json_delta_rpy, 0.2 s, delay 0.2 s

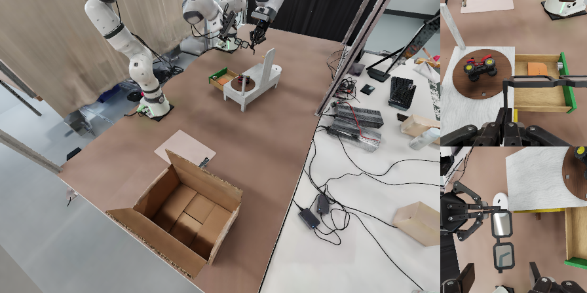R 302 -31 380, 23 67 -71, -23 -67 -71, 68. L 405 63 293, -18 -62 -76, -97 25 2, 4. Camera 853 -1111 864, -31 50 -81, 86 51 -2

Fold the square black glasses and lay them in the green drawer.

{"right": {"position": {"x": -0.1, "y": -0.6, "z": 0.3}}, "left": {"position": {"x": -0.1, "y": 0.9, "z": -1.0}, "rotation": {"roll": 0.0, "pitch": -0.4, "yaw": 0.0}, "grip": 0.00}}
